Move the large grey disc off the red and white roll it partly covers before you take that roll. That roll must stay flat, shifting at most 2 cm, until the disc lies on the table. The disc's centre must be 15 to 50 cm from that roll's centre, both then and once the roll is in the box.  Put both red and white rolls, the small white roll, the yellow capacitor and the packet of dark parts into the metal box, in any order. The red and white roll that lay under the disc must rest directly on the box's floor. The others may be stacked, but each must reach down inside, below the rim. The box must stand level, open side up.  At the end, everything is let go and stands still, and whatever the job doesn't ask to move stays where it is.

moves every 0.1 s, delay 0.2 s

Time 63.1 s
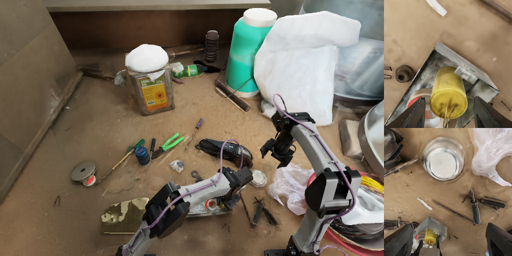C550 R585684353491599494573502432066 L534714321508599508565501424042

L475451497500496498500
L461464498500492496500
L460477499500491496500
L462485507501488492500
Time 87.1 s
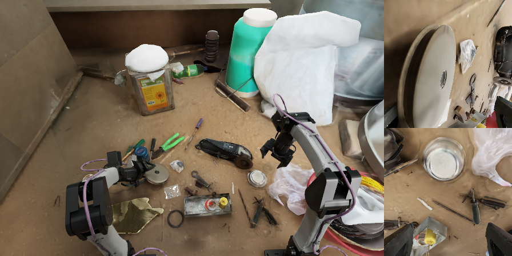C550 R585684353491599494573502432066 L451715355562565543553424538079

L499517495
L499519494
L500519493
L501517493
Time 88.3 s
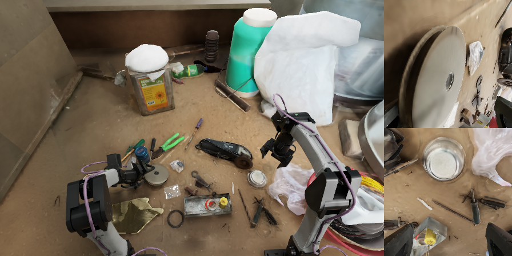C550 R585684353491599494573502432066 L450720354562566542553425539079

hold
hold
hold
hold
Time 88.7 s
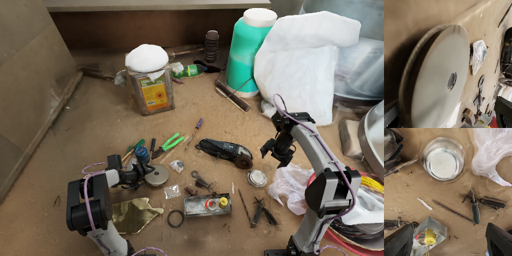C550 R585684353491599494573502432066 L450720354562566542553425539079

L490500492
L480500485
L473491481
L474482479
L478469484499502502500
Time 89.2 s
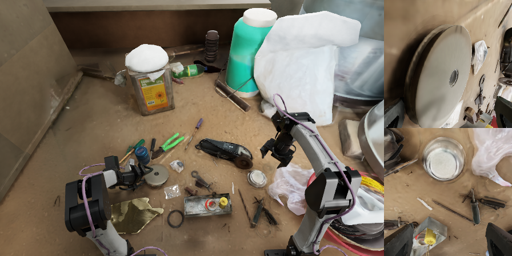C550 R585684353491599494573502432066 L445720352562565544552424539079

L477457492500503504500
L471463498499503508500
L467476496495503510500
L465492492492503513500
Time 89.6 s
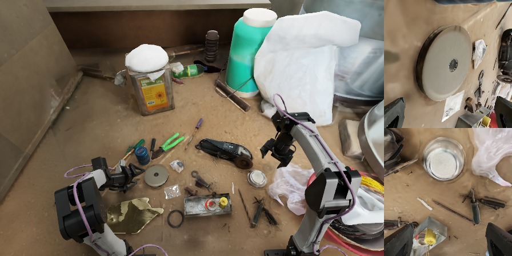C550 R585684353491599494573502432066 L435710351560566544555425537079

L463502490489503514500
L462509490488503515500
L460510490487503516500
L459508491488503517500
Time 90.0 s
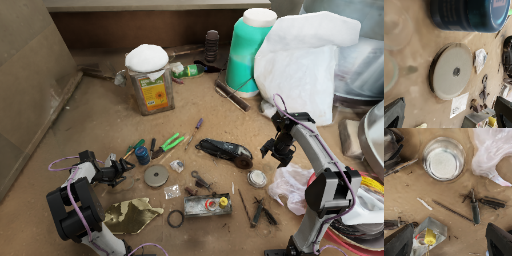C550 R585684353491599494573502432066 L425709351554574541563432538079

L458507492489503517500
L457507491489502517500
L457507491488502517500
L457507491488502516500
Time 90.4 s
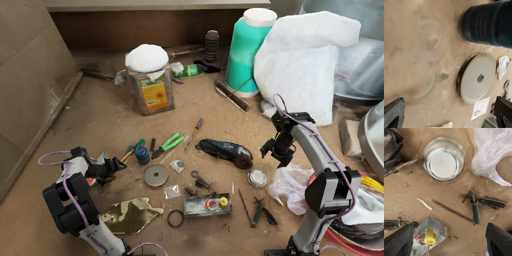C550 R585684353491599494573502432066 L411711352541584535574446541079

L456507491488502516500
L456508490488502516500
L456508490488502517500
L456507491488502517500
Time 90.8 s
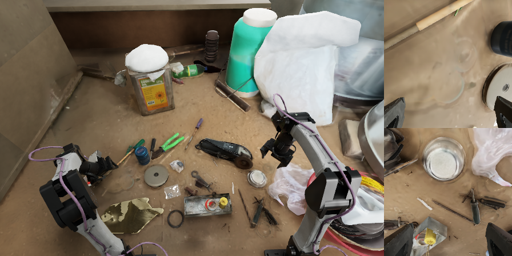C550 R585684353491599494573502432066 L399713353531590530580458542079

L456507491488502516500
L455507491489502516500
L455508490489502516500
L468506489490501512500
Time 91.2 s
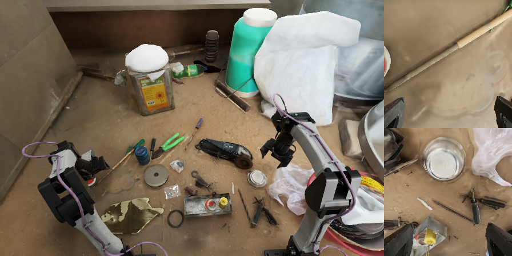C550 R585684353491599494573502432066 L386715354518595524586473543079

L471505490490501511500
L472504490491501511500
L471504492491501511500
L477503491492500509500
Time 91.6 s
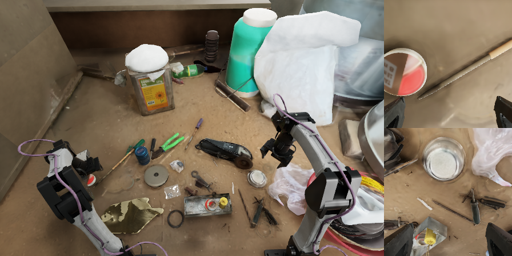C550 R585684353491599494573502432066 L376717353508598519590485542079

L479502491493499508500
L481501491493499507500
L480501492494499507500
L481501493494499507500
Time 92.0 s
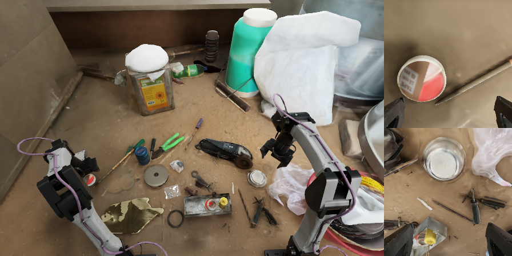C550 R585684353491599494573502432066 L372718353503599516590490541079

L483501492494499506500
L482501493494499506500
L482501493494499506500
L485501492494499505500
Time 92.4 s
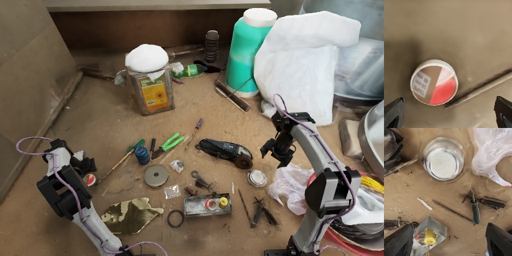C550 R585684353491599494573502432066 L369719353500599515591494541079

L489500491494499504500
L491499491495499504500
L492498491495499503500
L493498492495499503500
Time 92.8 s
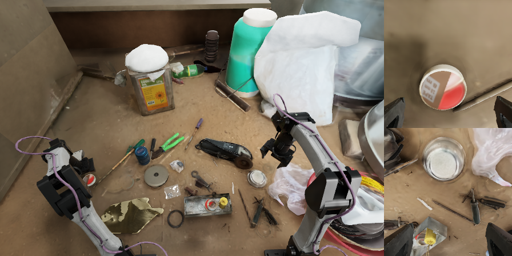C550 R585684353491599494573502432066 L367719353498599514591496541079

L493498492496499503500
L494499493496499502500
L496500494497499501500
L498500497
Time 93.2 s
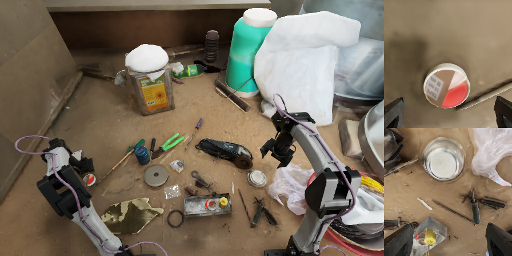C550 R585684353491599494573502432066 L366719352496599512591499541079

hold
hold
hold
hold
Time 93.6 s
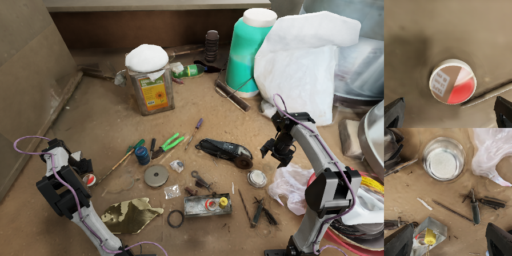C550 R585684353491599494573502432066 L365719351495599510591500542079

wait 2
L502505501501493500500
L503509500501487500500
L504517499500484500500
L505521499500485500500
L503516500501488501500
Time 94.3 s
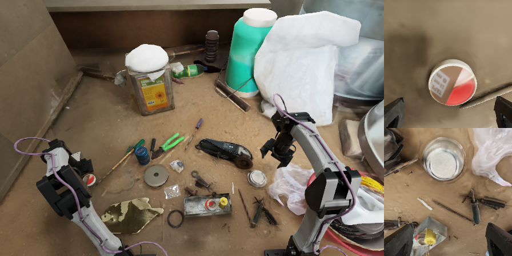C550 R585684353491599494573502432066 L366722350496600509587499550079

L502515502501492501500
L501513503501496501500
L502513503
L503515501
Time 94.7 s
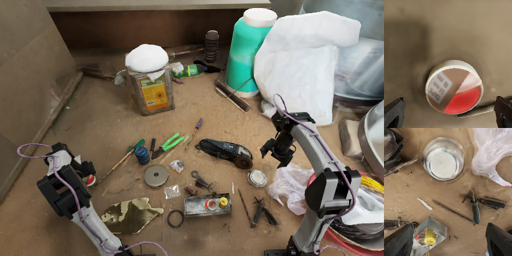C550 R585684353491599494573502432066 L365725350494599509583500556079

L504516500
L504516500
L504515500
L504512499
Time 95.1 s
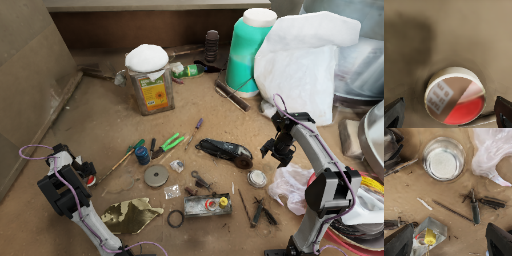C550 R585684353491599494573502432066 L365728350494599509583500556079

L504509500
L504507500
L504506499
L505506499
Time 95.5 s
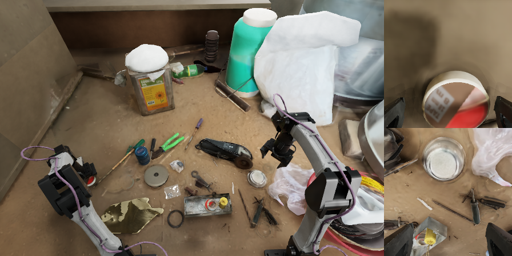C550 R585684353491599494573502432066 L365729351494599510583500556079

L505507499
L505505499
L503503501
hold
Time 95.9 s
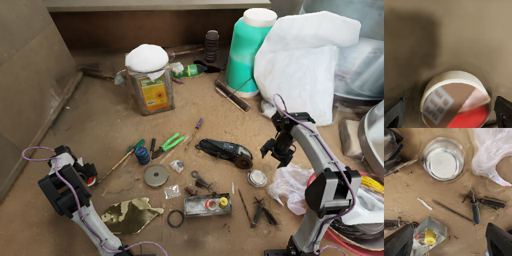C550 R585684353491599494573502432066 L366731350494599509582500557079

hold
hold
hold
hold
